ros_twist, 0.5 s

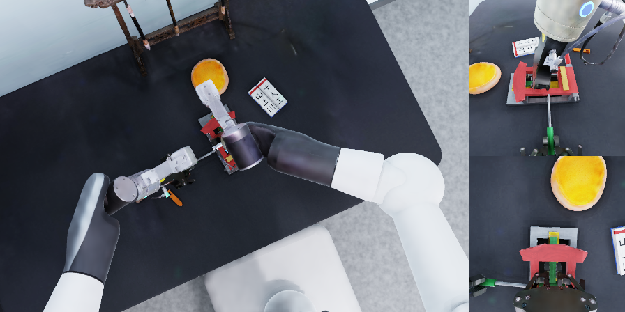R 534 18 40, 32 6 -95, 17 -99 -1, 11. L 486 134 42, 13 -62 -78, -99 -17 -4, 10. Camera 332 64 1274, 11 -4 -99, -34 -94 0

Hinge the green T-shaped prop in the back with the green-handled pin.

right_twist: {linear: {x: 0.000, y: 0.000, z: 0.000}, angular: {x: 0.00, y: 0.00, z: 0.00}}
right_gripper: {position: 0.000}
left_twist: {linear: {x: -0.007, y: -0.001, z: 0.002}, angular: {x: 0.24, y: -0.54, z: 0.04}}
left_gripper: {position: 0.000}
